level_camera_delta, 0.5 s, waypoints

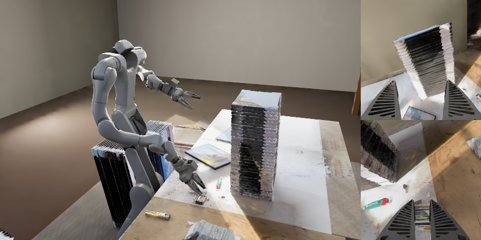R 123 1005 1580, 62 79 -1, -40 31 -86, 38. L 97 610 2008, 88 35 -33, -44 29 -85, 119. Camera 1095, 0 34 94, 100 0 0

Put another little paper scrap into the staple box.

R526539480463453496522
